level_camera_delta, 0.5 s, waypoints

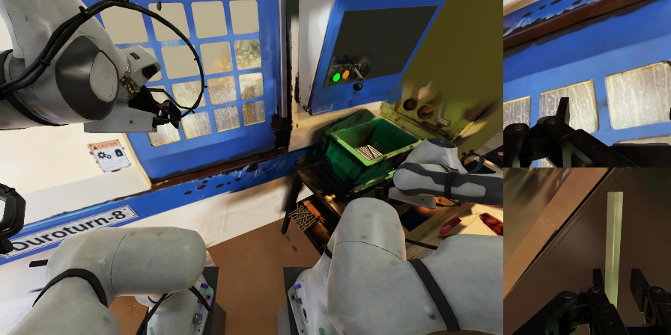R 574 687 436, 0 100 -1, -93 1 36, 30. L -265 302 457, 2 89 46, -100 2 0, 88. Camera 700, 0 72 69, 100 0 0

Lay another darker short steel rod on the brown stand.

R501321501500500500499
